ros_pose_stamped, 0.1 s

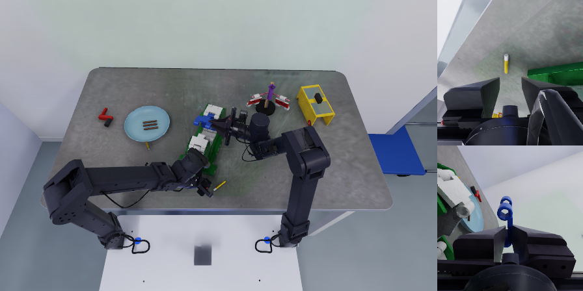R 390 -29 184, 34 94 2, 32 -13 94, 6. L 192 -14 71, 26 -53 -81, 74 65 -19, 29. Camera -166 -34 928, 52 -2 -85, -1 -100 2
right_pose: {position: {x: 0.3902, y: -0.0293, z: 0.1845}, orientation: {x: -0.241, y: -0.659, z: -0.713, w: 0.001}}
right_gripper: {position: 0.0058}
left_pose: {position: {x: 0.1919, y: -0.0140, z: 0.0713}, orientation: {x: 0.368, y: 0.878, z: -0.203, w: 0.230}}
left_gripper: {position: 0.0289}

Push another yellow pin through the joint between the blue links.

right_pose: {position: {x: 0.3936, y: -0.0313, z: 0.1744}, orientation: {x: -0.253, y: -0.657, z: -0.710, w: 0.019}}
right_gripper: {position: 0.0000}
left_pose: {position: {x: 0.1878, y: -0.0166, z: 0.0625}, orientation: {x: 0.383, y: 0.878, z: -0.167, w: 0.233}}
left_gripper: {position: 0.0280}
